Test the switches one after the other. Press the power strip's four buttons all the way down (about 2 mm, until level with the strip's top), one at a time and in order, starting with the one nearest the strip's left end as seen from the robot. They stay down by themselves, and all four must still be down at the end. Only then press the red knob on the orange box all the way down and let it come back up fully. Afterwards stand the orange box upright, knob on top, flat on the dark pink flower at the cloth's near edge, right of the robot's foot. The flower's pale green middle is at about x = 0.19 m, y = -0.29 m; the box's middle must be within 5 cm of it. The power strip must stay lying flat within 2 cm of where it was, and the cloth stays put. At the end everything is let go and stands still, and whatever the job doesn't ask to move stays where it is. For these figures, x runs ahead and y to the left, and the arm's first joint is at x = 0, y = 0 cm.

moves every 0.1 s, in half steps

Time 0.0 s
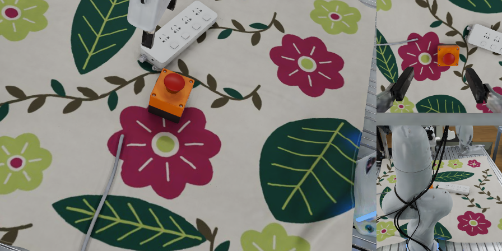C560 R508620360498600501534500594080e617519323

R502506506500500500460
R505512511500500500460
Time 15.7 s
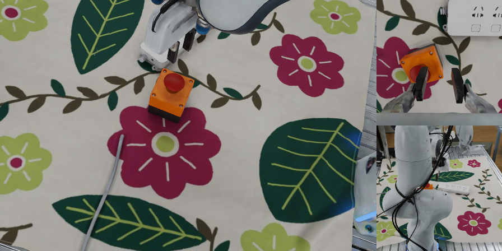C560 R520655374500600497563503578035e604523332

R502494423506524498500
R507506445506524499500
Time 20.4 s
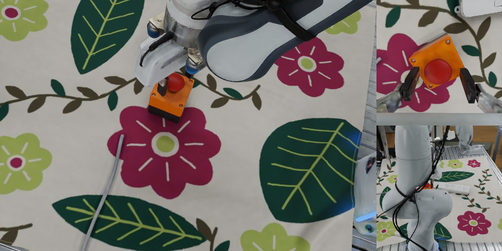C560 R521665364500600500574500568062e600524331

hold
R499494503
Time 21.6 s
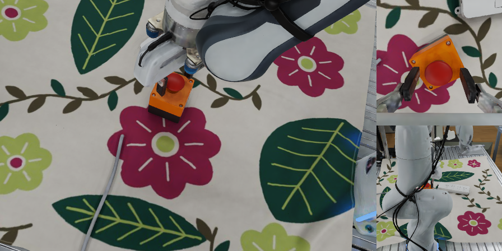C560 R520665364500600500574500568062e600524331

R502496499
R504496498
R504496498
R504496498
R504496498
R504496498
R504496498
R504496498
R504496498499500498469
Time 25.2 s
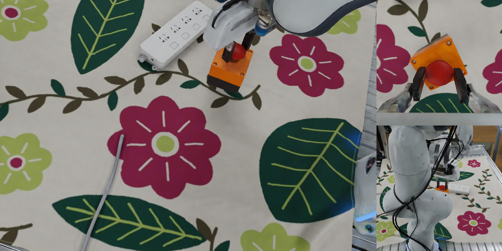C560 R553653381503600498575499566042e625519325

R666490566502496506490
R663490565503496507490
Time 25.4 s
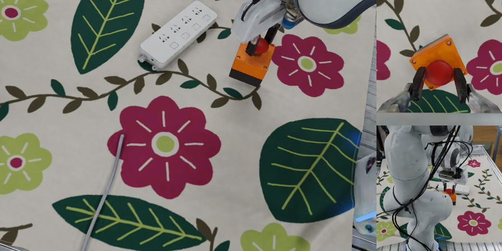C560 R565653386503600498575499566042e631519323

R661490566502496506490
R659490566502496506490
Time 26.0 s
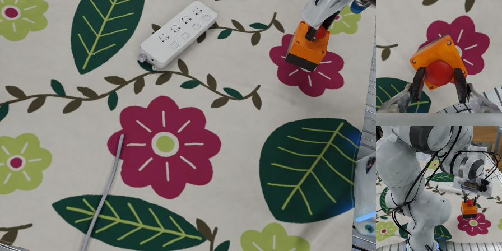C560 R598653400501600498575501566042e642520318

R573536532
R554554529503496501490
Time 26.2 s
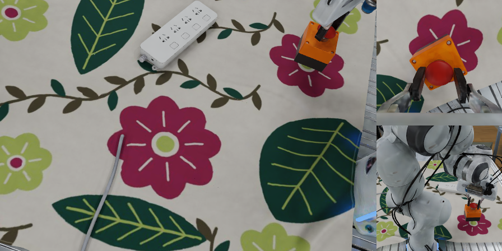C560 R604654402500600497575502566042e642520319

R532562523504496500490
R519564520504496500490
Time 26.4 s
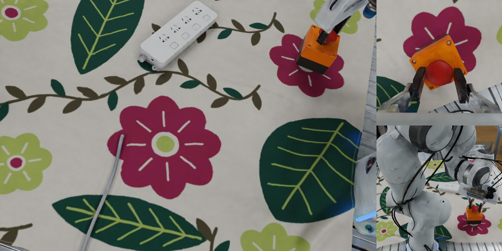C560 R606658402500600498575501566042e640519322

R510556518504496500490
R504548515
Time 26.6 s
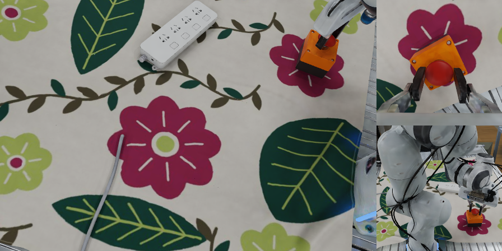C560 R607662402501600498574501567042e637519325

R500532515
R497520514
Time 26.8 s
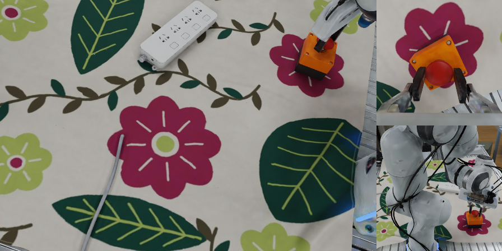C560 R607664402502600497574501567042e635519328

R497512514
R496508515504498505490
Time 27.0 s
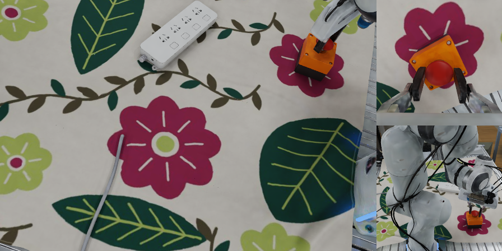C560 R607664402502600498574500567042e635519328

R497508514
R497508514
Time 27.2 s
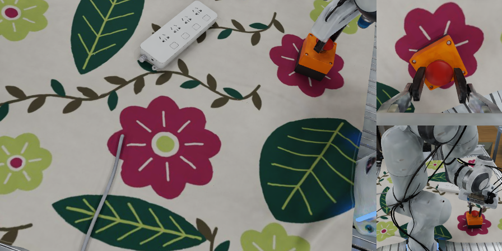C560 R607664403501600498574501567042e635519328

R497508514
R497508514
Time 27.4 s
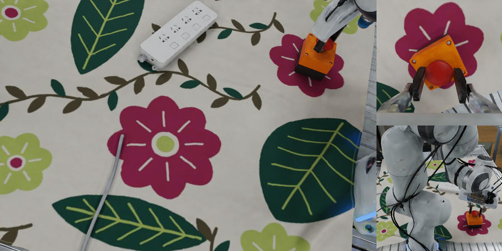C560 R607664403501600498574501568042e635519328

R497508514
R498508512
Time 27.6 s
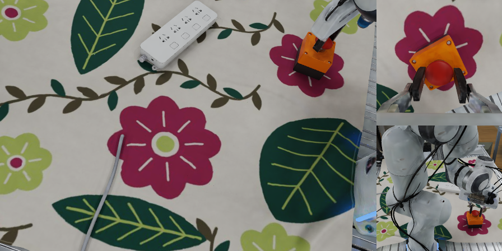C560 R607665404500600499574501568042e634519329

R499506507
R500504504
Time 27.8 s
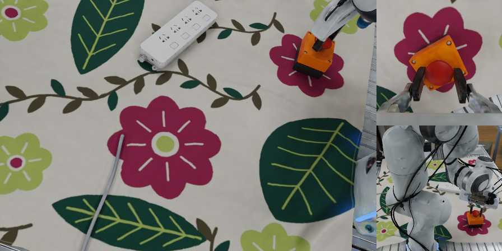C560 R607665404499600499573501568042e634519330

hold
hold
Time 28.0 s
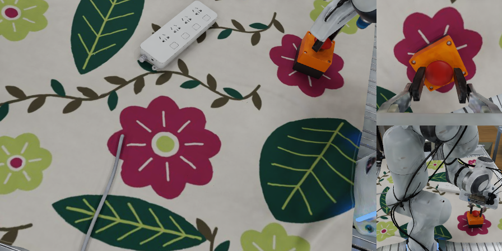C560 R607665404500600499573501568042e634519330

R501500502501500497517
R501498502499500498517
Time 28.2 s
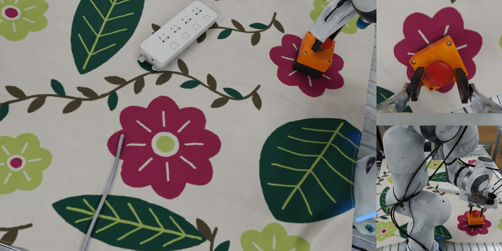C560 R607665404500600499573501568052e634519330

R501498502499500498511
hold
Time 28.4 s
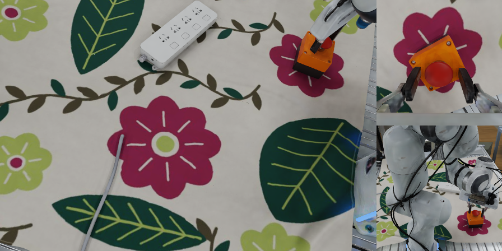C560 R607665404500600499573501568058e633519330

hold
hold
R500492500499500498522
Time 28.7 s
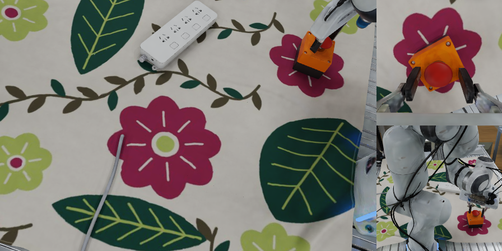C560 R607665405500600500573501568063e633519330

R500484500499500498522
R501464497499500498511
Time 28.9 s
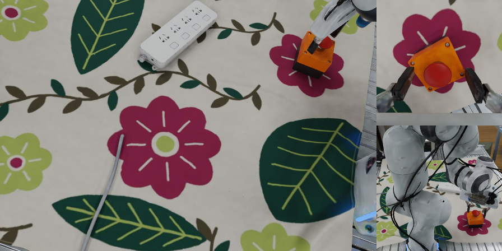C560 R607665405500600500573500568079e634519330

R500442496
R501420493
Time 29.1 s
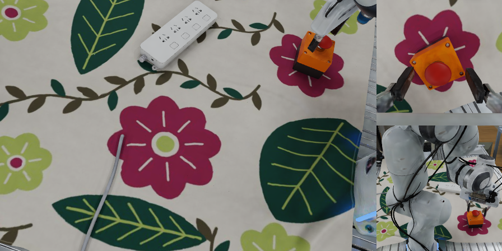C560 R606662405500600499572501569079e635519328

R504404494
R508406492
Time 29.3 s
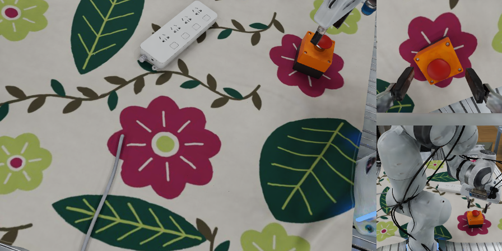C560 R605657406500600498572501569079e639519323

R510414489503506501500
R512434488504506498500
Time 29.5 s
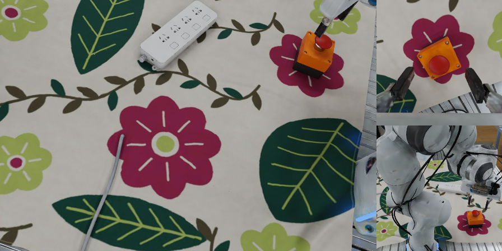C560 R605651406499600499572502569079e643520318

R514452487503506497500
R514468487502504495500
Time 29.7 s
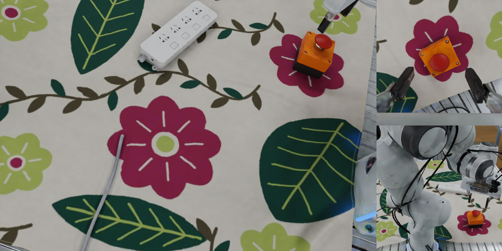C560 R605648406498600499572502569079e645520316

R515480489500504496500
R515486489500504496500
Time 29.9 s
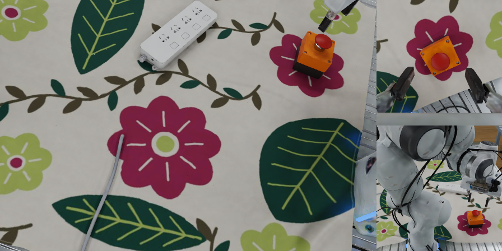C560 R605648405498600499572502569079e645521315

R516488491502506495500
R516488491502506495500
R514488492502504495500
R514490492502504495500
R514490492502504495500
R516490491500504496500
R516490491500504496500
R514490492500504496500
R514490492500504496500
R514490492500504496500
R514490492500504496500
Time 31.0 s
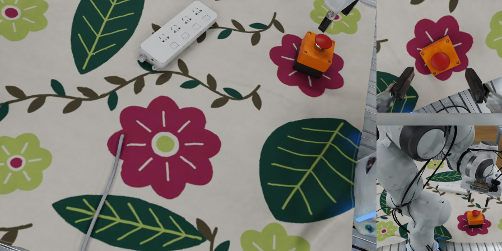C560 R605647405498600499572502569079e645521315

R514490492500504496500
R513490494502504495500
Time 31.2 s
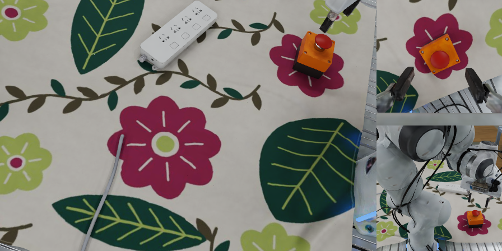C560 R606647405499600499573502569079e646521314

R509490496
R505494496
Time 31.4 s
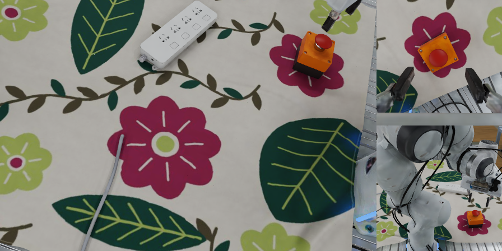C560 R607646405500600499573500568079e646521313

R502498495
R502500495
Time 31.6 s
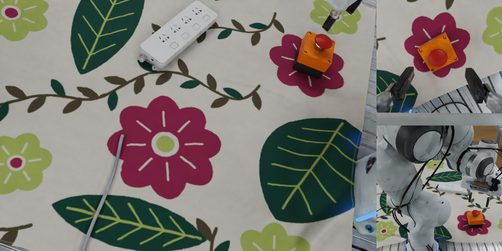C560 R607646405500600499573500568079e646521313

R501502493
R499502494
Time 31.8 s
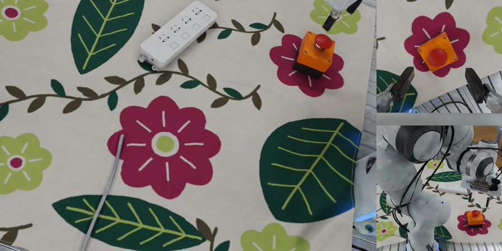C560 R607646405500600499573500568079e646521312

R499502494
